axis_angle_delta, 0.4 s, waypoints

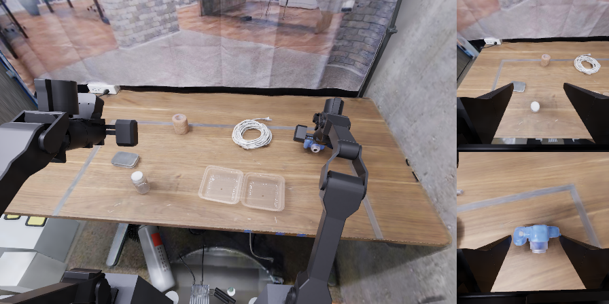R 568 -393 49, 52 -12 -85, -23 -97 0, 86. L 352 248 286, 77 -1 -64, -1 -100 1, 86. Camera -57 -78 702, 64 3 -76, 6 -100 0

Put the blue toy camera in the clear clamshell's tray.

right position: 1.4 -0.4 -2.5; rotation: 0.50 -0.81 -0.32 0.4
left rotation: 0.02 -1.00 -0.02 0.1
